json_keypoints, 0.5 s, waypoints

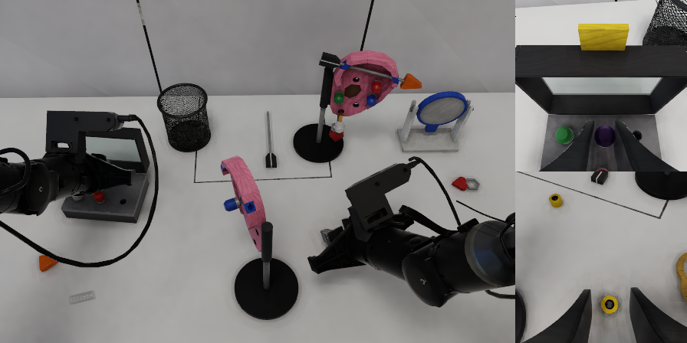R 346 -118 38, 63 33 -70, 46 -89 0, 31. L 448 260 76, 70 -7 -71, -11 -99 -1, 15. Camera 2 0 623, 62 0 -78, -1 -100 -1
{"right": {"points": [271.0, -157.5, 122.9, 334.4, -95.2, 38.3, 358.2, -140.5, 38.2]}, "left": {"points": [363.5, 268.9, 161.4, 445.6, 243.0, 76.0, 449.5, 277.7, 76.3]}}

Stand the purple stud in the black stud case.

{"right": {"points": [273.0, -154.9, 96.2, 336.6, -92.9, 11.6, 360.0, -137.6, 11.5]}, "left": {"points": [367.5, 269.8, 161.3, 450.7, 251.4, 76.3, 452.8, 271.3, 76.4]}}
